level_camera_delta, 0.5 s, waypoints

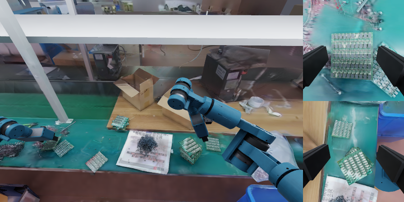R 240 551 426, 44 90 1, 1 0 -100, 72. L -588 698 490, 1 92 40, 100 -4 5, 72. Base. Camera 746, 0 64 77, 100 0 0

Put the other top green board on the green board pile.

R500500500500500500500 L501515499501500501501 B500500500
